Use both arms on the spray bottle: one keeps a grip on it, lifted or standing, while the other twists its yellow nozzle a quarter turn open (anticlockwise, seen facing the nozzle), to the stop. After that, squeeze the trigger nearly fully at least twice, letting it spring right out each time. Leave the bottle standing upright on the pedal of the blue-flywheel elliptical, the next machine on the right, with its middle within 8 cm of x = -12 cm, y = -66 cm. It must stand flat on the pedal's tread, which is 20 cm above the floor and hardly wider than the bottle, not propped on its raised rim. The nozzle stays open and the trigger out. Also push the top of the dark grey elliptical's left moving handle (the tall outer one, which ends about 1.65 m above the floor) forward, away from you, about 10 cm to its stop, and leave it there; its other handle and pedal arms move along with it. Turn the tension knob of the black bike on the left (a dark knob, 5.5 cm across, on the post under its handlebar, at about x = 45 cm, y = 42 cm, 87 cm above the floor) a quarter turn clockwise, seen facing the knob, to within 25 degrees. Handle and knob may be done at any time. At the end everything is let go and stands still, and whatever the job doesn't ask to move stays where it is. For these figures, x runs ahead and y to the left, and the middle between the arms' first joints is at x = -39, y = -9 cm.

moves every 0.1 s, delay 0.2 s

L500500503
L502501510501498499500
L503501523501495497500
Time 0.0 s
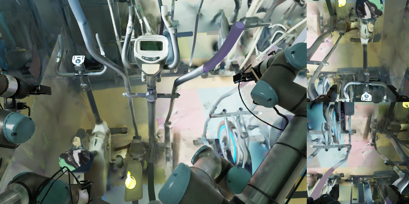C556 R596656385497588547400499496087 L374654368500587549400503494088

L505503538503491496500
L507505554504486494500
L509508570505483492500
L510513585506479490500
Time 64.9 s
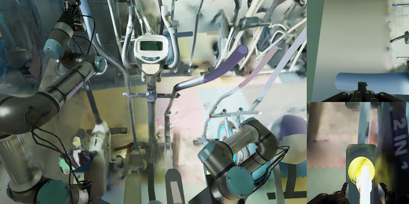C556 R625903354504600500600496504057 L402612478515485598503599515001

R499451500 L498471468
R500468500 L499481479
R500482500 L499489488
R501490501 L500494494
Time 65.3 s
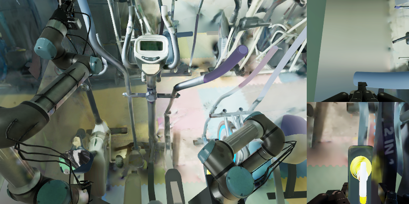C556 R624888354504600500600496504057 L402602468515485598503599515001

R501495501 L500496497
R501497501 L500498499
hold
hold
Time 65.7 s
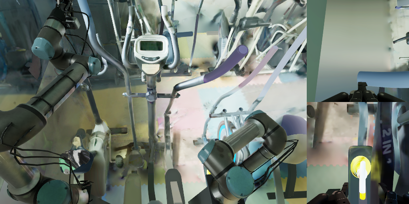C556 R624884354504600501600496504057 L402600465515485598503599515001

hold
hold
hold
hold
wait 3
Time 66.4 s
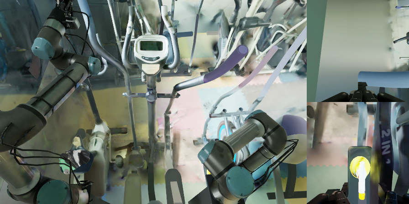C556 R624884354504600501600496504057 L402600465515485598503599515001

hold
hold
hold
hold
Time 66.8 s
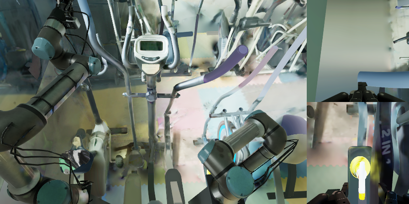C556 R624884354504600501600496504057 L402600466515485598503599515001

hold
hold
hold
hold
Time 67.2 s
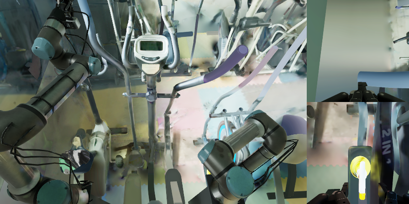C556 R624884354504600501600496504057 L402600466515485598503599515001

hold
hold
hold
hold
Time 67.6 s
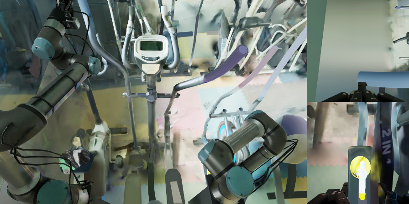C556 R624884354504600501600496504057 L402600466515485598503599515001

done
